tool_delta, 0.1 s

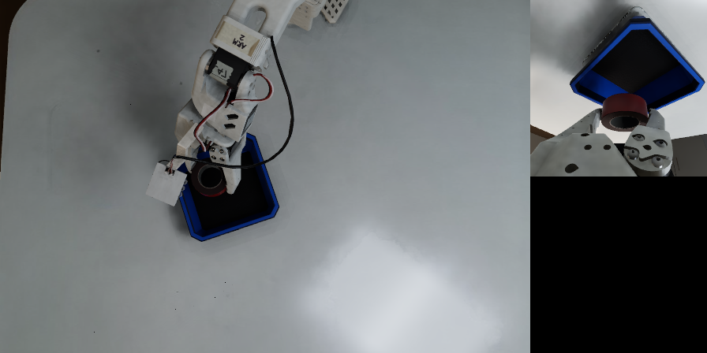R -79 601 105, -27 85 -45, 87 2 -48, 43. Camera 679, -2 99 17, 100 2 0

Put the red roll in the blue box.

R498508502499500498457
